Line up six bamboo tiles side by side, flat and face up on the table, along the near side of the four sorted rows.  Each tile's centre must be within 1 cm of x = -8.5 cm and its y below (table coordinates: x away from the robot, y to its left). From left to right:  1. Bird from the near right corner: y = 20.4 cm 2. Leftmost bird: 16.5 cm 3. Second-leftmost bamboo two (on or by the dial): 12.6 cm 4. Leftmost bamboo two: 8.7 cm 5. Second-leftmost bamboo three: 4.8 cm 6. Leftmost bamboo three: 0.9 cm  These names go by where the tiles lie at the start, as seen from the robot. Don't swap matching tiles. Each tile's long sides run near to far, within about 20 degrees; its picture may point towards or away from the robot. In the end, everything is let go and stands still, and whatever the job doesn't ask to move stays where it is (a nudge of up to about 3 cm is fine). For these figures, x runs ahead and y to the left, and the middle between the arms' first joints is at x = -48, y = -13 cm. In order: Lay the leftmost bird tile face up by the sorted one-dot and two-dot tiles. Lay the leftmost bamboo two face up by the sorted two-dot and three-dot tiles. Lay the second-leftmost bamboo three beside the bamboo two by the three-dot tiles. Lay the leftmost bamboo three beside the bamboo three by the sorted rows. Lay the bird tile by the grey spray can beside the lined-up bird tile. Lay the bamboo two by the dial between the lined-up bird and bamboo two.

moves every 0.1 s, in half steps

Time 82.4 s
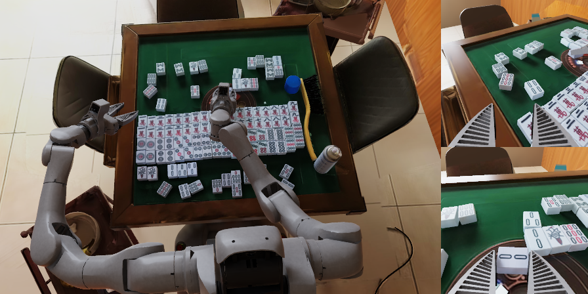C568 R501816445506562579600500492050e533761304 L406797412539562568587501450059e386723272

hold
hold
hold
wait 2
R498488500
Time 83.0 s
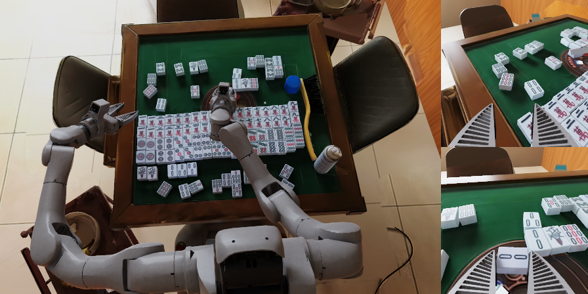C568 R501816445506562578600501492050e533760304 L406797412539562568587501450059e386723272

R498476500
R498450498
R498428496500498500490
R473432465500478500490
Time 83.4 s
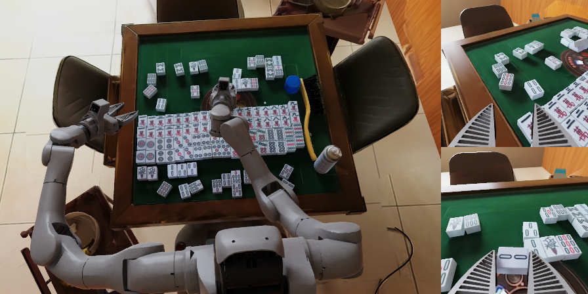C568 R500805444504562579600501495050e534761304 L406797412539562568587501450059e386723272

R450446433502460500490
R442482407500450498490
R441502396498446496490
R443510397498446496490
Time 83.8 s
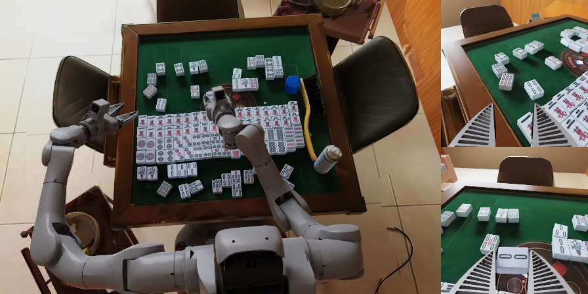C568 R486798427476561575595501530050e546769299 L406797412539562568587501450059e386723272

R445510399500446498490
R447510399500446498490e611520512
R450510403500446496490e616506526
R454504412502446496490
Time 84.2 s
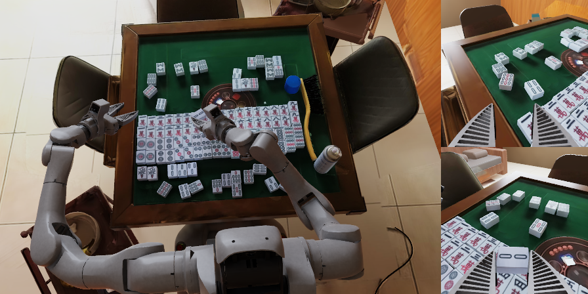C568 R474800407451562561579502561050e563773300 L406797412539562568587501450059e386723272

R451500415502446498490
R449500415502448498490
R449496419504448498490
R447498417504446500490e565450556
